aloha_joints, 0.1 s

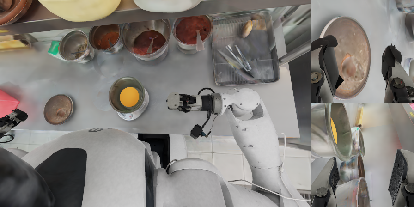R joints -120 -32 115 -121 -122 -9 -76, 225 -179 219, -2 100 -3, 18 4 98, 58. L joints 134 -53 -154 -78 -33 -26 -77, 197 615 136, 84 -35 -41, 17 -55 82, 46. Camera 147 -201 696, 17 15 -97, 2 -99 -15
[2.333, -0.920, -2.692, -1.369, -0.582, -0.448, -1.349, 0.38, -2.099, -0.558, 2.003, -2.110, -2.131, -0.163, -1.326, 0.48]

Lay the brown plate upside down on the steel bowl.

[2.408, -0.844, -2.618, -1.220, -0.691, -0.472, -1.364, 0.30, -2.054, -0.496, 1.920, -2.142, -2.214, -0.060, -1.342, 0.43]
